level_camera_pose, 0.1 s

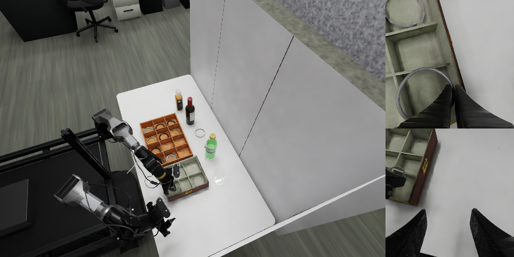R -102 927 178, 49 79 36, 59 1 -81, 50. L -98 1037 324, 37 90 -24, 7 -29 -96, 4. Camera 1133, 0 83 55, 100 0 0
R474732294549579536559501419050 L475759331537590476507471404004

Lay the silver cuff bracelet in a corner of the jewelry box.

R474732294549580536559501419050 L475760330538589475506471404000
